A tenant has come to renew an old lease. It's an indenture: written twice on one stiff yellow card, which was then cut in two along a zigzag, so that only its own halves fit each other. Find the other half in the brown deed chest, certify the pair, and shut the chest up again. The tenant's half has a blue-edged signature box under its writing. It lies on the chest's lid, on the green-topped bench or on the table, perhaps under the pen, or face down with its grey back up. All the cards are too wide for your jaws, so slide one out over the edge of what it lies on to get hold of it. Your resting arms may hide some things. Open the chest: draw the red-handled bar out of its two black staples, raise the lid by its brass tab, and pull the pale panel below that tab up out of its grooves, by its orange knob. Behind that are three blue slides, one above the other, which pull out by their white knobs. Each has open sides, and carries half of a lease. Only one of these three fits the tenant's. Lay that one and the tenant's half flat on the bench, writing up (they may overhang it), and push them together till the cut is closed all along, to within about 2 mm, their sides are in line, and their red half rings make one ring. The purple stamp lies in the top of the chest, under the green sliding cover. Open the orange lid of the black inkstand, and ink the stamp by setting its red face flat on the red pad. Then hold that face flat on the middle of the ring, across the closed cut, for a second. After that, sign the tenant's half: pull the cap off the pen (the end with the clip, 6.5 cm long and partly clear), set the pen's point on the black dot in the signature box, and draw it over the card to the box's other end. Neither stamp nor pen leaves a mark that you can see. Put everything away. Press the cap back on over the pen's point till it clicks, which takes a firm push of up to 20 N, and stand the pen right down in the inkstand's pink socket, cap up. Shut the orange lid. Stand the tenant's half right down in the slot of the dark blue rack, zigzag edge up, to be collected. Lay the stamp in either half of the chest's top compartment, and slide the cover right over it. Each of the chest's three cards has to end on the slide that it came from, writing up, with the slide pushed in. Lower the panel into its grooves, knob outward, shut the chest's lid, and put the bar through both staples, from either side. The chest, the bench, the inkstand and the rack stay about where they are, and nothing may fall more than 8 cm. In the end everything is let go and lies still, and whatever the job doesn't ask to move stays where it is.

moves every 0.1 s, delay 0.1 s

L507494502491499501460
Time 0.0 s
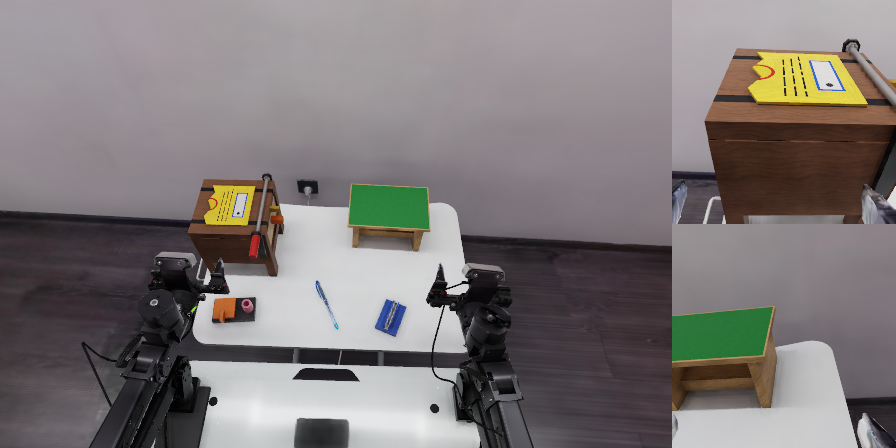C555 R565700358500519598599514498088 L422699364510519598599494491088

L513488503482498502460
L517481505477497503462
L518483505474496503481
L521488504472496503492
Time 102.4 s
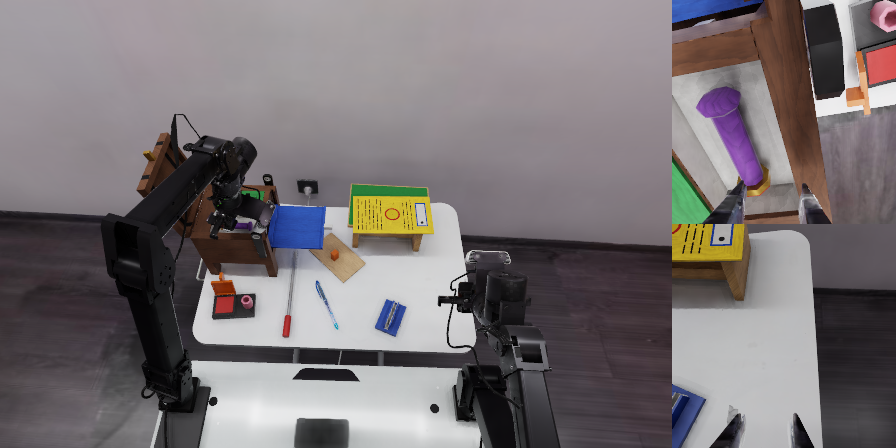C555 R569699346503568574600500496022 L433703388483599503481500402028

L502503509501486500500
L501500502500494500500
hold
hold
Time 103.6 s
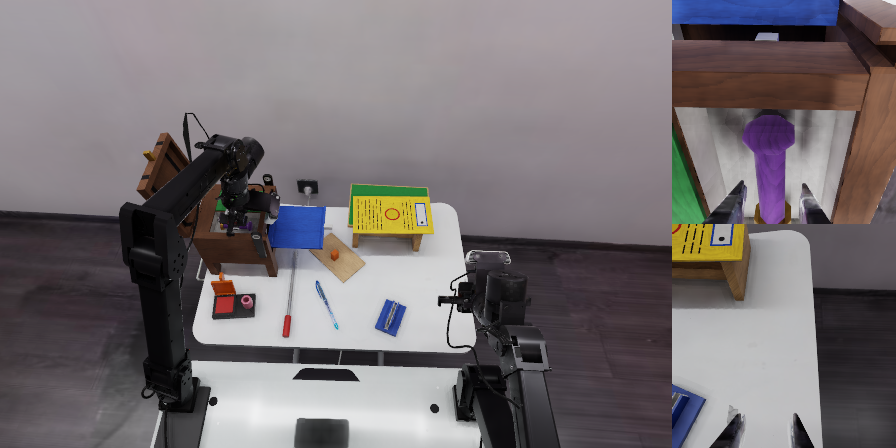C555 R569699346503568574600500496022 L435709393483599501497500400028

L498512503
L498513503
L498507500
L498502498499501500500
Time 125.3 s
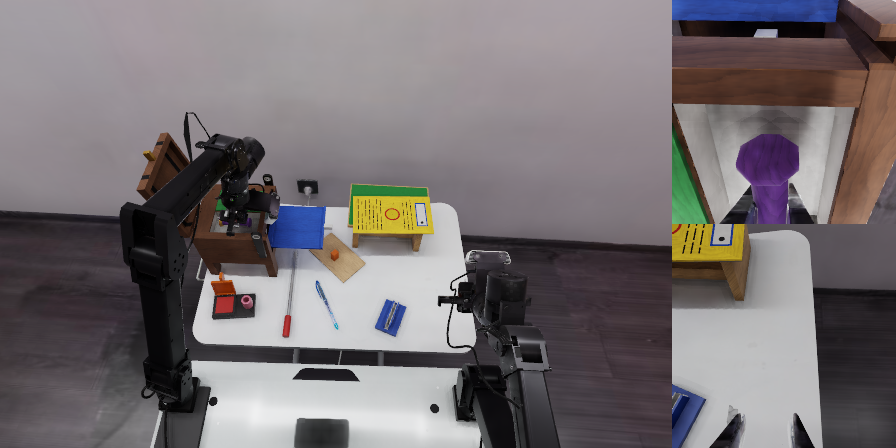C555 R569699346503568574600500496022 L435709393482598501497500400015

L499508500501500498490
L499508498500500498490
L500503499
hold
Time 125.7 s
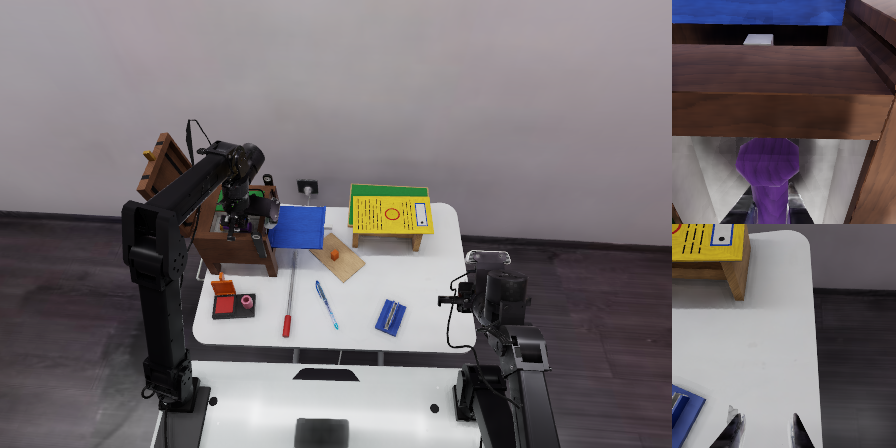C555 R569699346503568574600500496022 L434713392482598500497500400015

hold
hold
hold
L501499500500500499514
L501499500500500499511
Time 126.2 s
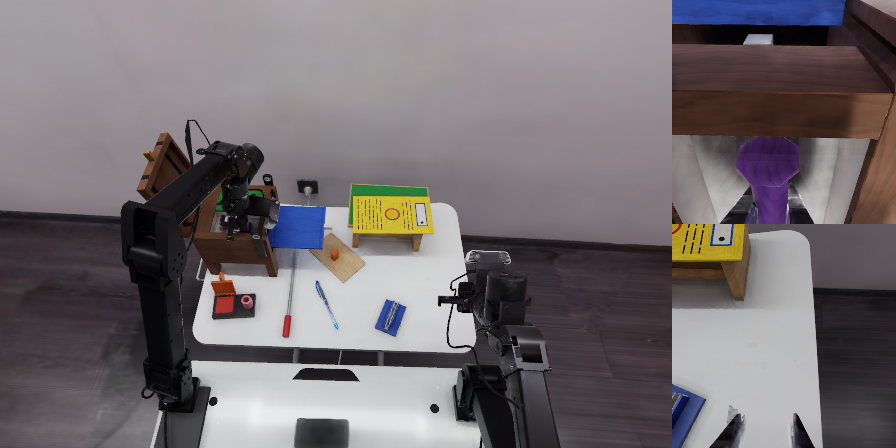C555 R569699346503568574600500496022 L434713392483598500497500400015

L501499500500500500508
hold
hold
hold
L501492498
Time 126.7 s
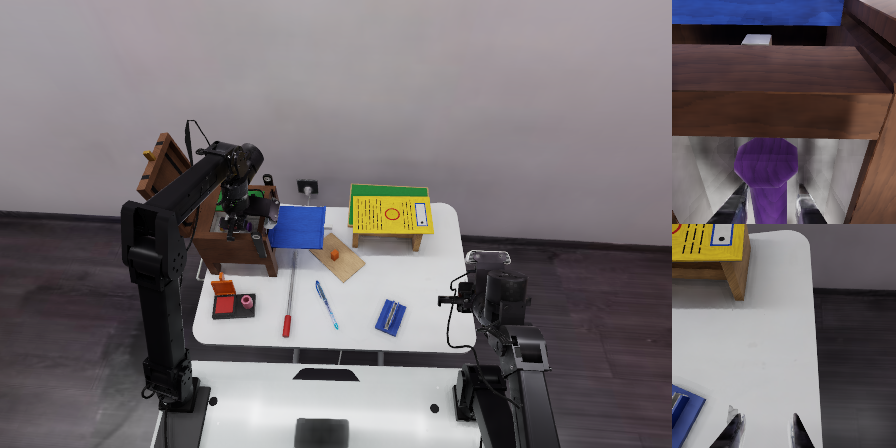C555 R569699346503568574600500496022 L434713392483599500497500400025

L501486496498500500500
L502480494499500500500
L502478493
L502486494
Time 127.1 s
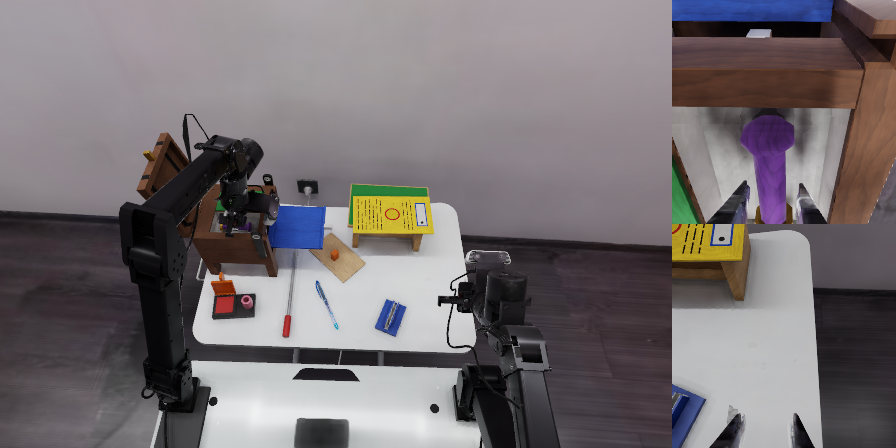C555 R569699346503568574600500496022 L435709392483599500496499400025

L500492497
L500497498
L500498499
L500498499
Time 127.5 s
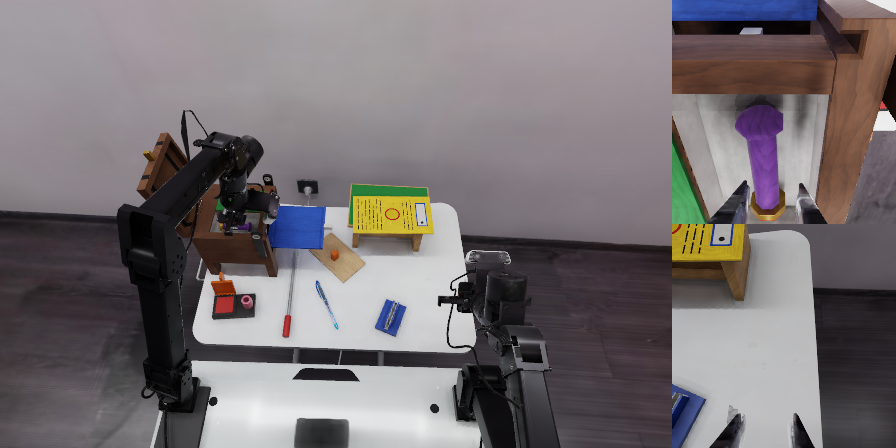C555 R569699346503568574600500496022 L435706391483599500496499400025

L500498499
L500498499
hold
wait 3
L506489510503500494476
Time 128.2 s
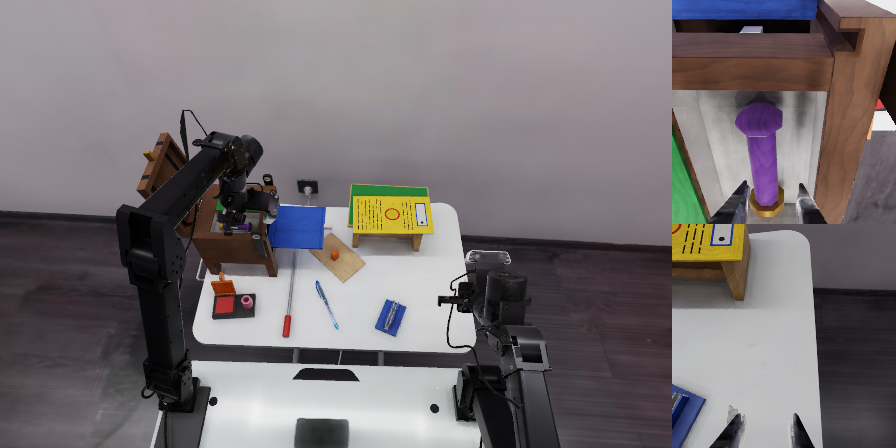C555 R569699346503568574600500496022 L435706391483599500497499400025

L512477520505499489476
L516476537510499485489
L515483545513499484500
L514495546514500484500
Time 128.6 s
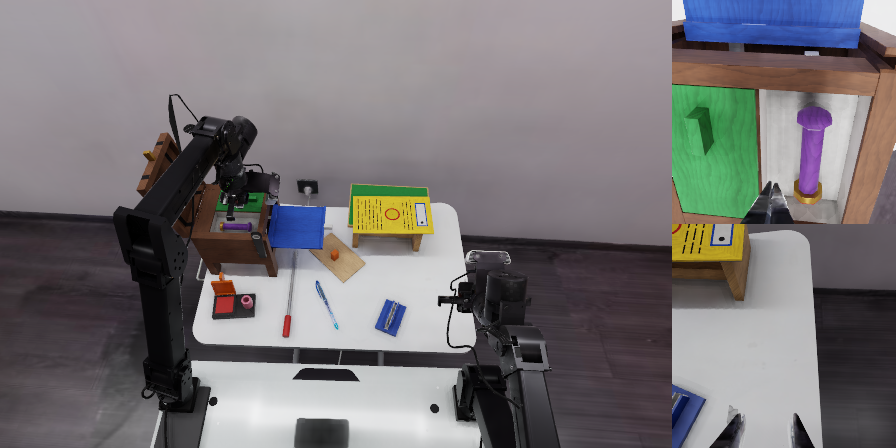C555 R569699346503568574600500496022 L439698399497600509500509400000

L513501545514501485500
L510510535510501489500
L507514525508501492500
L503519514505501496500
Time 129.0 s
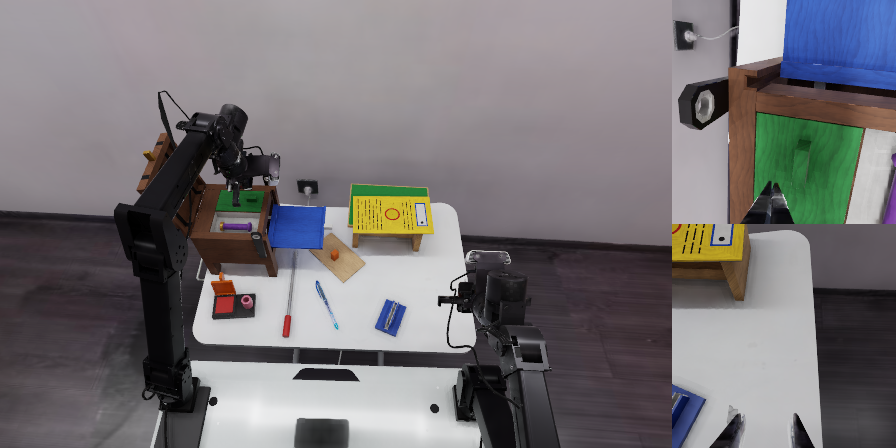C555 R569699346503568574600500496022 L443699412513597522503522402000

L499521508503500499500
L498511494503500500500
L498502482503500500500
L499497475
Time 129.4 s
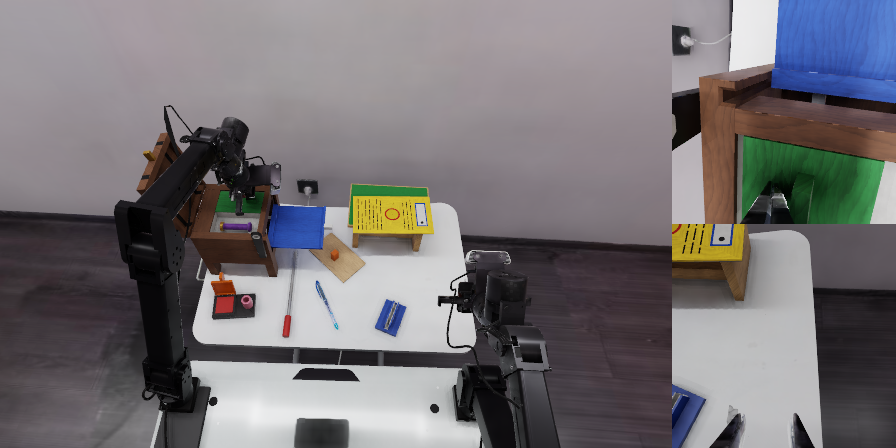C555 R569699346503568574600500496022 L443706411514596523503523403000

L500499473
L500500474
L500500477
L500500482
